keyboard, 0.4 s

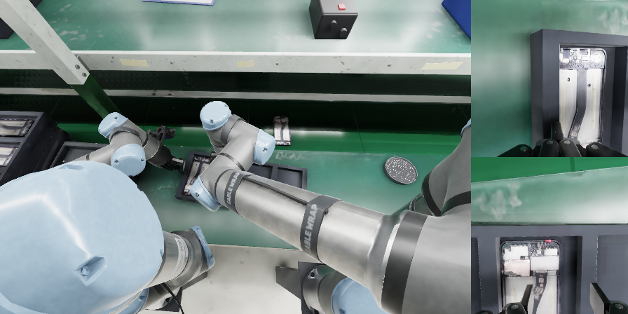R -29 685 306, 11 99 -2, 98 -11 -17, 58. L -228 712 305, 42 91 -8, 89 -42 -17, 0. Camera 762, -3 89 46, 100 3 0

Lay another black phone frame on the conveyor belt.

R> a6 f9 s8 i1 j5
